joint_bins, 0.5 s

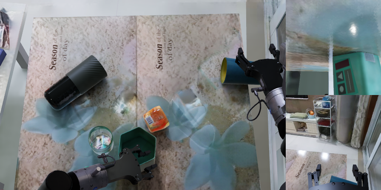R joints 10 9 3 -115 9 53 8, 567 -228 257, 94 14 -30, 15 -99 -2, 71. L joints -61 63 104 -117 123 -2 2, 342 31 91, 36 -79 -50, 91 42 -1, 31. Camera 121 43 1077, 38 0 -93, 0 -100 0

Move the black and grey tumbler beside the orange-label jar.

128 128 128 128 128 128 128 255 121 146 125 113 125 122 135 116
